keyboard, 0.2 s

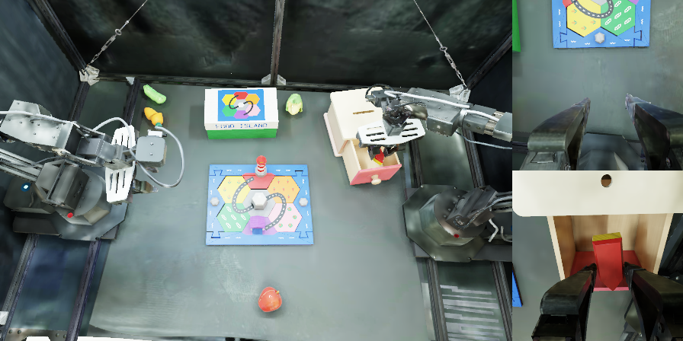R 325 779 397, 2 100 -1, 99 -1 14, 27. L -214 679 283, 41 91 5, 4 4 -100, 36. Camera 890, 1 91 41, 100 -1 0

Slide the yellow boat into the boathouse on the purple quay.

R> a7 r16 s2 i2 e1 j3 x27
